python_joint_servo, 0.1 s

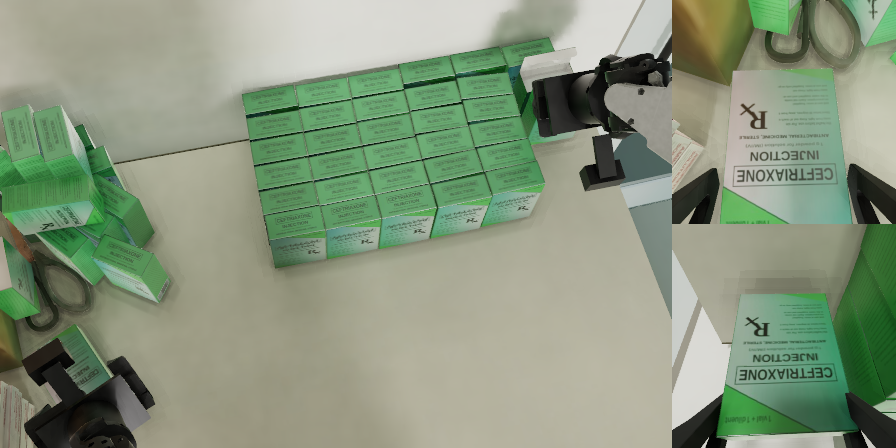R joints -57 -58 84 90 74 28 37, 657 -316 102, 49 0 -87, -1 100 0, 64. L joints -24 10 -1 -113 35 37 -39, 431 317 27, 63 30 -72, 42 -91 0, 80. Camera 171 68 1002, 39 -8 -92, -19 -98 0
right.servo_j([-0.994, -1.006, 1.470, 1.563, 1.296, 0.492, 0.638])
right.gripper.move(0.064)
left.servo_j([-0.417, 0.179, -0.019, -1.972, 0.614, 0.649, -0.672])
left.gripper.move(0.080)

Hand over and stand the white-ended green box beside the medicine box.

right.servo_j([-0.988, -0.992, 1.476, 1.544, 1.297, 0.490, 0.637])
right.gripper.move(0.061)
left.servo_j([-0.378, 0.182, -0.010, -1.934, 0.624, 0.662, -0.662])
left.gripper.move(0.076)
